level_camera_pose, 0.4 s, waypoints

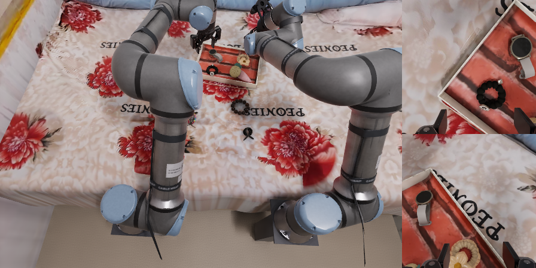R 238 761 932, -31 81 49, 76 -9 64, 63. L 19 781 860, -2 100 4, 89 0 45, 77. Camera 932, 0 89 46, 100 0 0
R560690483469581549576491564063 L505695465498600504589500545077

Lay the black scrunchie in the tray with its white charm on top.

done
